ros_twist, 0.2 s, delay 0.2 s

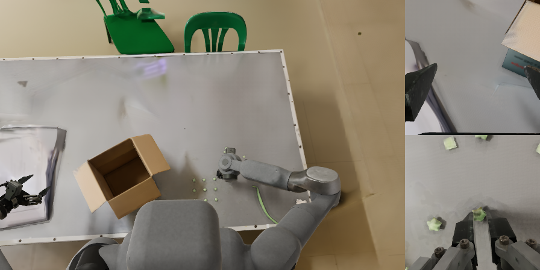R 389 -166 14, 9 0 -100, -7 -100 0, 15. L 305 582 274, 71 -38 -59, -49 -87 -3, 88. Camera -1 -36 1453, 39 -1 -92, 0 -100 1

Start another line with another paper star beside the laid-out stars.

right_twist: {linear: {x: 0.001, y: 0.001, z: 0.027}, angular: {x: 0.00, y: 0.00, z: 0.00}}
right_gripper: {position: 0.028}
left_twist: {linear: {x: 0.000, y: 0.000, z: 0.000}, angular: {x: 0.00, y: 0.00, z: 0.00}}
left_gripper: {position: 0.088}
